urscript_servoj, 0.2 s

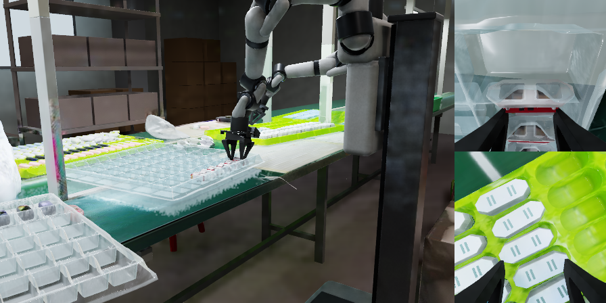R joints -43 39 -40 -82 22 45 -45, 564 -182 69, 26 42 -87, 79 -61 -5, 50. L joints -80 59 -112 -109 18 42 -31, 286 295 22, -2 17 -99, -100 -9 0, 39. Camera -451 1287 304, 60 -77 -20, -79 -61 -1
servoj([-0.7493, 0.6853, -0.7001, -1.4392, 0.3814, 0.7798, -0.7796]) # right
rq_move(113) # right
servoj([-1.3913, 1.0340, -1.9470, -1.8998, 0.3219, 0.7303, -0.5471]) # left
rq_move(145) # left

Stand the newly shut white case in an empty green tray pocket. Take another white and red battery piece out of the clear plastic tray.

servoj([-0.6427, 0.5692, -0.5901, -1.5282, 0.5807, 0.9593, -0.4516]) # right
rq_move(109) # right
servoj([-1.3898, 1.0289, -1.9433, -1.8996, 0.3246, 0.7341, -0.5476]) # left
rq_move(159) # left
